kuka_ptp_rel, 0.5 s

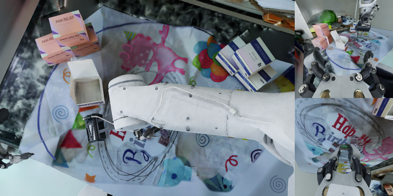R joints -2 -84 -21 -86 -18 -20 69, 326 30 63, -1 0 -100, 96 28 -1, 25. L joints 114 -41 -82 -79 84 -36 67, 270 315 124, 62 -78 6, -78 -62 0, 120. Camera 217 -8 921, 20 1 -98, 7 -100 0

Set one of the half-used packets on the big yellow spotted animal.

R: PTP_REL {A1 3.08, A2 10.40, A3 -3.66, A4 -7.67, A5 -3.50, A6 -2.56, A7 -4.32}
R: GRIP(0.0)
